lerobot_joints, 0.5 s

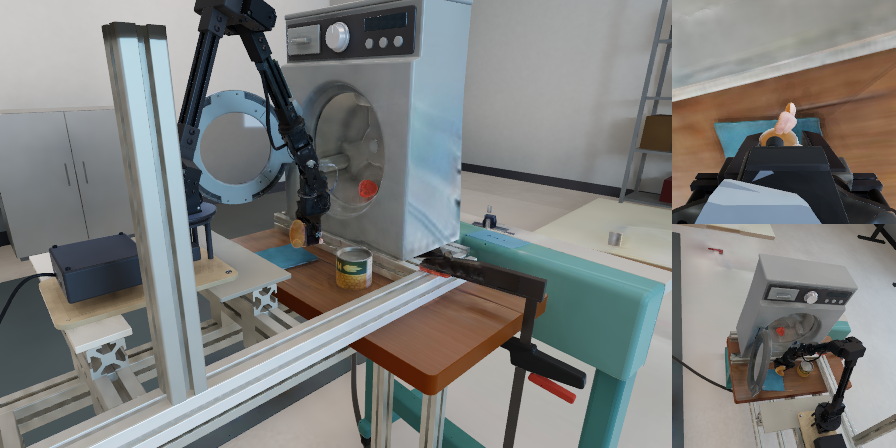R joints 11 22 38 28 22 -1, 277 83 49, 12 19 -97, -21 -95 -21, 28. Camera -194 -570 344, 61 73 -32, 77 -64 0
{"j1.pos": 11.4, "j2.pos": 22.5, "j3.pos": 38.5, "j4.pos": 27.7, "j5.pos": 21.5, "j6.pos": -0.6, "grip.pos": 60}

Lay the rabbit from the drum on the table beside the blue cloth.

{"j1.pos": 18.8, "j2.pos": 22.8, "j3.pos": 38.0, "j4.pos": 36.7, "j5.pos": 24.7, "j6.pos": 37.2, "grip.pos": 0}
